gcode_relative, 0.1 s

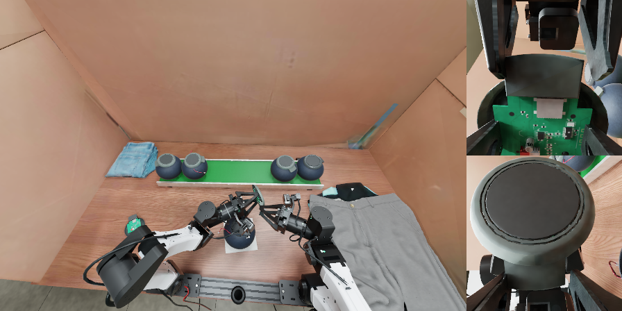R 211 -72 246, 39 91 -12, 4 -14 -99, 45. L 258 -45 248, 43 -89 13, 5 -12 -99, 56. Camera -46 13 850, 64 5 -76, 6 -100 -1

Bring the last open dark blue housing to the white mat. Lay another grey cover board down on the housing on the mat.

T1 G91 G1 X0.0 Y0.0 Z0.0 A0.0 B0.0 C0.0 S22.8
T2 G91 G1 X0.0 Y0.1 Z0.3 A0.0 B0.0 C0.0 S44.8
